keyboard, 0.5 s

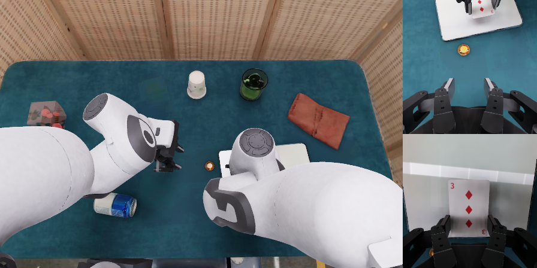R 110 843 193, 1 100 0, 10 -1 -99, 53. L -80 785 246, 43 90 -6, -12 0 -99, 44. Camera 891, -1 92 38, 100 1 0

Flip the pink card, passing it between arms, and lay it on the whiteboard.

R> f17 z20 L> d1 f15 w2 i1 j14 x1
